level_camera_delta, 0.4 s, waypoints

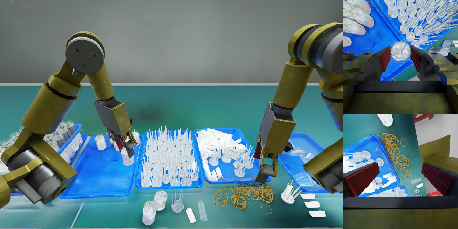R 256 392 329, 0 100 0, -33 0 -94, 83. L -158 405 421, 9 99 8, 80 -2 -60, 39. Base. Camera 543, 0 52 85, 100 0 0

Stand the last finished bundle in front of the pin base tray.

R500500500500500500500 L515499419504571504496 B500500500
